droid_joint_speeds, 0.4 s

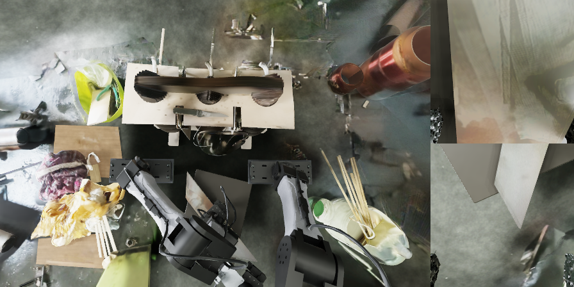R joints 160 124 76 -42 0 109, -354 -106 396, 0 0 -100, 78 -63 0, 94. L joints -128 148 57 -1 0 8, -182 0 212, 1 3 -100, -70 71 2, 93. Camera -2 -11 1192, 13 0 -99, 1 -100 0

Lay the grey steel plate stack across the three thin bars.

[-0.05, 0.31, -0.14, 0.43, -0.04, 0.07, 0.00, 0.13, -0.22, -0.52, 0.33, 0.04, 0.13, 0.00]
